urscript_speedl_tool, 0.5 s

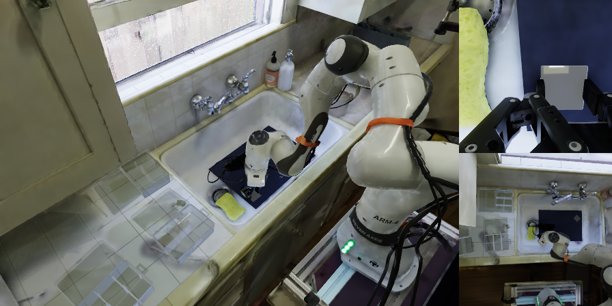R 102 1036 741, 0 100 3, 75 -2 66, 46. Camera 868, 0 73 69, 100 0 0

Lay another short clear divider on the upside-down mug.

speedl(in_tool([0.011, 0.060, -0.098, 0.00, -0.01, 0.40]), a=5)
rq_move(239)
